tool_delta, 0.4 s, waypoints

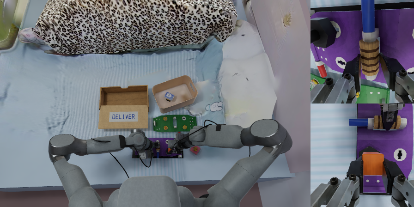R 79 1296 268, -40 92 -2, 0 2 100, 24. L 1 1354 301, 37 92 15, -93 38 0, 26. Camera 1418, -1 91 40, 100 1 0

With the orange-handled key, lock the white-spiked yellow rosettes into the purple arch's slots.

R502502501500500500476 L500500500500500500474
